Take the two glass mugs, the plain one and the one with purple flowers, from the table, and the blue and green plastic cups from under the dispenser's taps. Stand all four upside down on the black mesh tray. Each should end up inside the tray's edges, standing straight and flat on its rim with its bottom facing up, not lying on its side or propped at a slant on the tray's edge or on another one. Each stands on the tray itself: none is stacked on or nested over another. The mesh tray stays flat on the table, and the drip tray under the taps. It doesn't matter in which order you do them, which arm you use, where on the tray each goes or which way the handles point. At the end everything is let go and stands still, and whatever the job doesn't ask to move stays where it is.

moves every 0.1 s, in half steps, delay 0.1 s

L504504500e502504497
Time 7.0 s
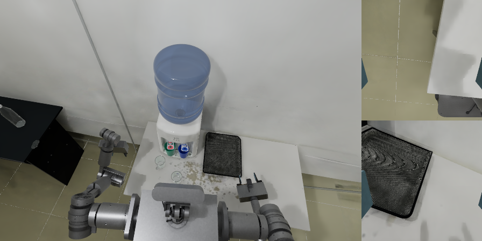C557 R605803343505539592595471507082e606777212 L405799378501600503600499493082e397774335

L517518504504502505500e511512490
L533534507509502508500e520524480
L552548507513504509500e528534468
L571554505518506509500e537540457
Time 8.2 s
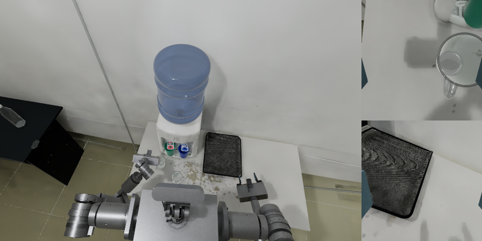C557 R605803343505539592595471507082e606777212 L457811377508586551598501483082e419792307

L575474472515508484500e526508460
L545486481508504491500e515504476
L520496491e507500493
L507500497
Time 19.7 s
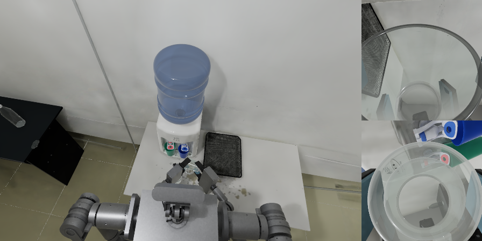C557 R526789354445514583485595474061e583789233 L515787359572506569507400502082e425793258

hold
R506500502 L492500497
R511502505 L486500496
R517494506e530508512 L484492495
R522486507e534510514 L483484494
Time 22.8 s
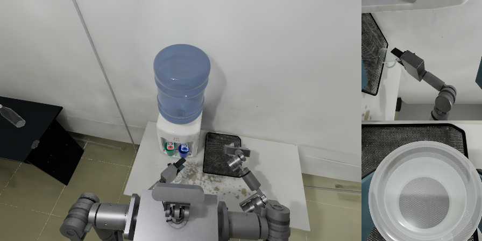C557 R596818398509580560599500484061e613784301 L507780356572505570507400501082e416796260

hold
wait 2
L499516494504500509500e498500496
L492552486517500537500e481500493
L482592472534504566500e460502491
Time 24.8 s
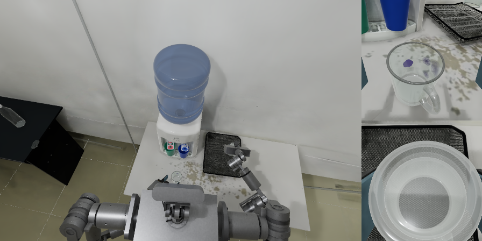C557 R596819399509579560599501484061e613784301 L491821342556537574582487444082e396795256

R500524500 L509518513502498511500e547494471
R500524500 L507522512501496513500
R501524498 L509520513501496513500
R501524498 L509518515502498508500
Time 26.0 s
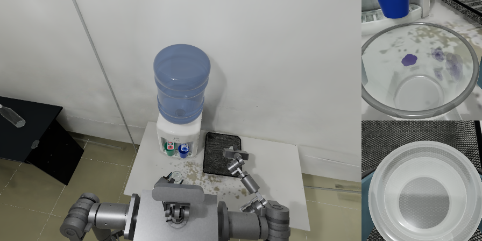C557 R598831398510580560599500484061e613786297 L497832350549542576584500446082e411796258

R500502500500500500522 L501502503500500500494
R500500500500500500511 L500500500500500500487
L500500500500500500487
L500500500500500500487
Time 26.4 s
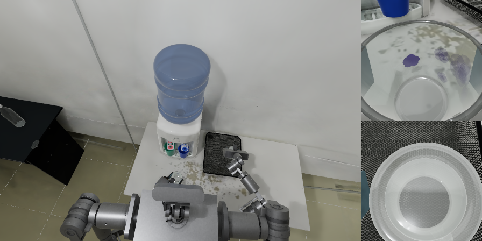C557 R597831399509579560599500484082e612786297 L497834352549542576584500446072e411796259

L500500500500500500494
L500500500500500500494
R499490497 L500490500500500500494
R500478496 L500480500500500500504
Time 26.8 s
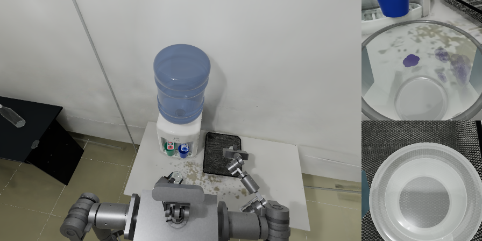C557 R597831398509579560599500484082e612786297 L497833352549543576584500446072e411796259

R500474496 L502478501
R499474494 L503478499
R498474496 L501476498
R499474497 L501476498
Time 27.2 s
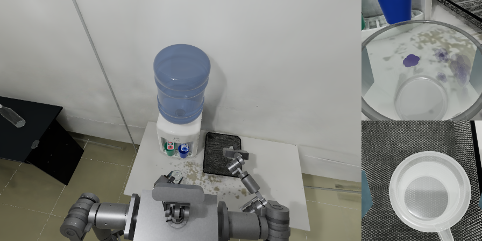C557 R596826397509579560599500484082e613786297 L497829352548543577585500447072e412796259

R500474496 L500478500
R500474496 L500478500
R498474496 L500476500
R498474496 L501476498
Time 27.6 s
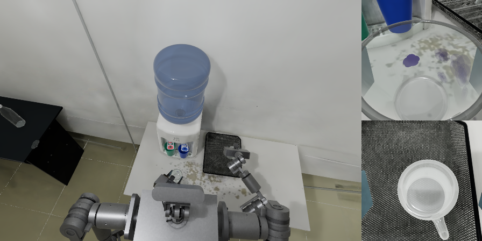C557 R596821396509579560599500484082e613785298 L497824352548543577585500447072e412796258

R500472496 L501478498
R500472496 L500478500
R498484499 L500486500
R500496500 L502496501
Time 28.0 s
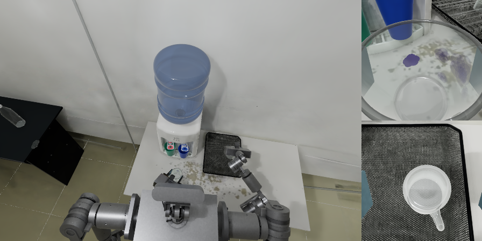C557 R596815395509579560599500484082e614784299 L497820352548543577585500447072e412796258

hold
hold
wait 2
R480506490497502508500e492506495
R432522461494508532500e473520476
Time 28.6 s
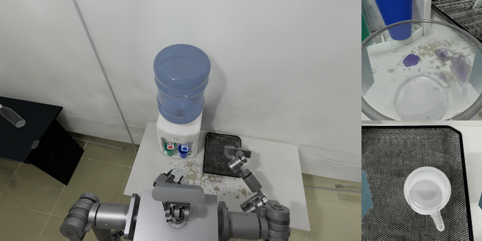C557 R596815395509579560599501484082e612785298 L497820352548543576585500447072e413796258

R378534424487516561500e451536450
R342532390479524581500e433544426
R329512370471530590500e418542410
R338490363464534593500e413534399
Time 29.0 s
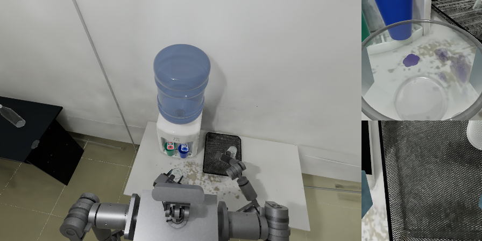C557 R569820377477583551584544468082e602791287 L497820352548543576585500447072e413796258

R361468371461536591500e414522397
R395458390464534579500e421510405
R428458419470528559500e438502422
R463474450480518535500e464498453
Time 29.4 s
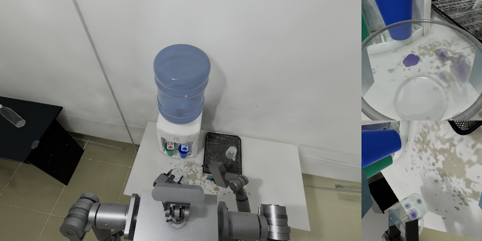C557 R544814354442570542539569439082e587796269 L497820352548543576585500447072e413796258

R487490483494506513500e486498481
R498500496
hold
hold
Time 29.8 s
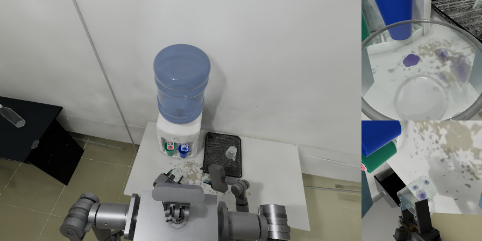C557 R539811347435564541524568430082e582796263 L497820352548543576585500447072e413796258

hold
Le500500500
L503500499496498495500e502500501
L504502500491494487500e503500502
L508504503487492483500e504500505
L510504504482490479500e506502509
L511504505479488473500e508502510
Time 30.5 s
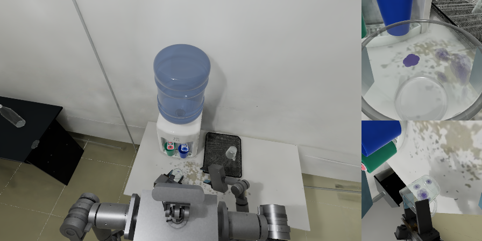C557 R539811347435564541524568430082e582796263 L498821352549544575586487451072e413796259

L514504504477484469500e509502508
L516506505474482467500e511502512
L517506506470482465500e513502513
L518506505467482462500e513500513
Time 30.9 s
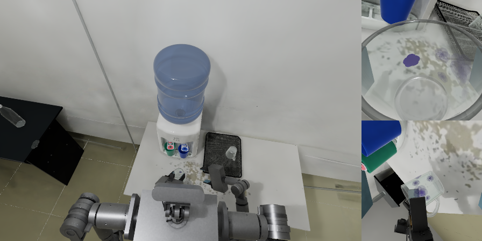C557 R539811347435564541524568430082e582796263 L501822353551546573585458467072e415796261

L521504504466480460500e512500515
L523504505465476459500e514500516
L523504505463476457500e515500517
L524502503461478456500e514500516
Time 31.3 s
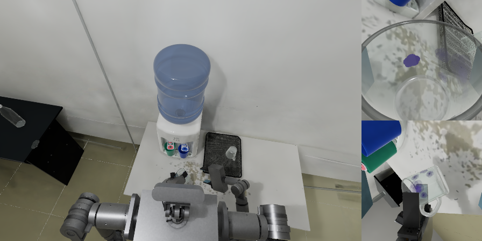C557 R539811347435564541524568430082e582796263 L506824354554549569570428496072e418796264

L524502503460478458500e514500516
L527500503462476459500e515500517
L527500503461476461500e515500517
L525500502460478463500e514498516
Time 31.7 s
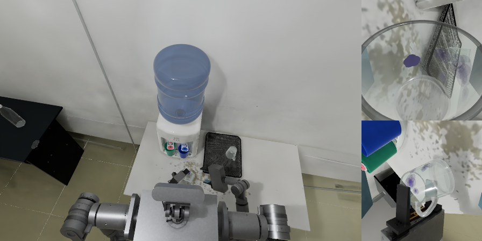C557 R539811347435564541524568430082e582796263 L511825354558551564541414531072e421796267

L523498501462478464500e513498513
L523498501465478466500e513498513
L523498501467480470500e511498512
L522498500469482471500e511498512
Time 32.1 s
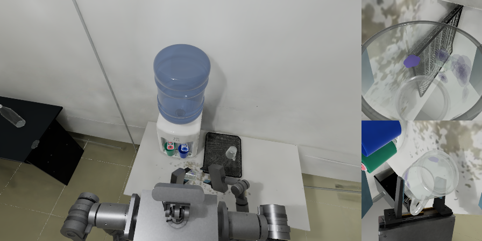C557 R539811347435564541524568430082e582796263 L516825354561552560514419557072e423796270

L520498498471484475500e510498511
L517498499473486478500e508498510
L514496500479488482500e506498509
L512496500484490485500e506500506
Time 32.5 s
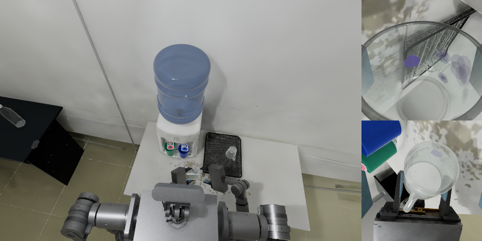C557 R539811347435564541524568430082e582796263 L520825353564553555489435575072e426796272

L508498498488492490500e504500505
L506500499492496495500e502500504
Le502500501
hold
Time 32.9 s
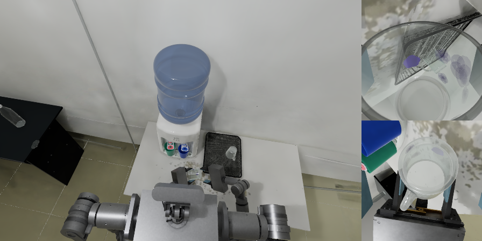C557 R539811347435564541524568430082e582796263 L522824353565553554481442579072e426796273

hold
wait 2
R492508505
R487516509
R485518509e531504500 Le516494479
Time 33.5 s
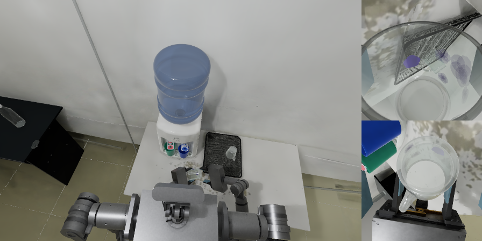C557 R538812348435564541524568430082e582796263 L522824353565553554481442579072e427795273

R485520509e541504502 Le518492476
R487524509
R485520509
R485518509e520500506
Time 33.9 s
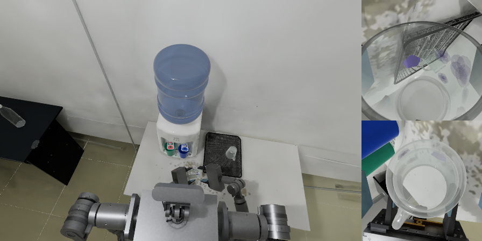C557 R535816350435564541524568431082e586796264 L522824353565553554481443580072e429795271

R484518511e528502508
R485520509
R483516508
R490510505e518500509
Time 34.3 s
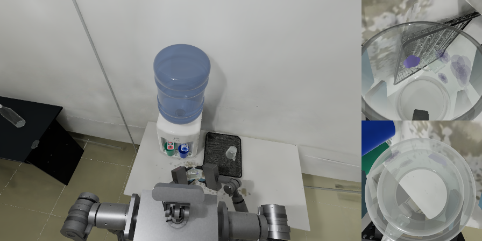C557 R531821353435564541524568430082e589796265 L522824354565553554481442579072e429795271

R496502502500500500494e522500507
R503502499498500499494
R500500500500500500487
R500500500500500500487
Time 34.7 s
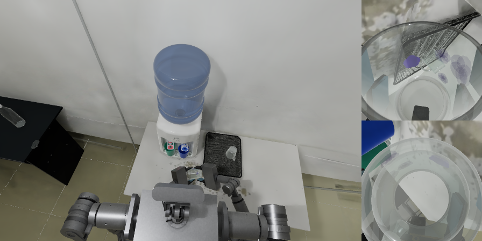C557 R530821353435565541524568430075e591796266 L522824354565553554481442579072e429795271

R500500500500500500487
R500500500500500500487
R500500500500500500487
R502500501500500500494
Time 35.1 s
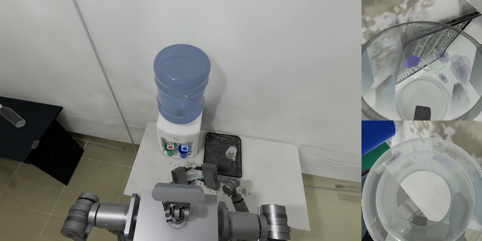C557 R530821353435564541524568431066e591796266 L522824354565553554481442579072e429795271

R500500500500500500494
R500500500500500500494 L500500500500500500514
R500500500500500500504 L500498500500500500510
L500500500500500500505
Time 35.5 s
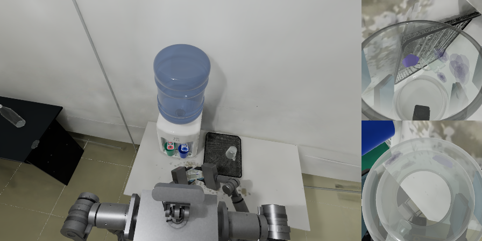C557 R530821353435565541524568430066e591796266 L522824354565553554481442579079e429795271

hold
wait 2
R508502503 L490498496
R515504507 L484496495
R515504507 L487498494
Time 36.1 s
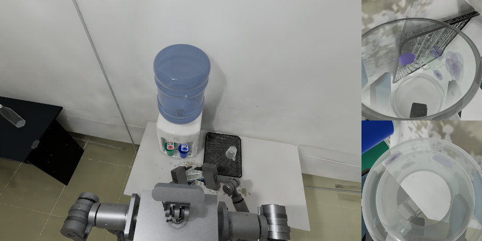C557 R530821353435564540524567430066e591796266 L522823354566552554480442579082e429795271

R516494505 L489490495
R519486507e531498515 L489480495
R522484510e534498517 L489476495
R522486510 L487478494
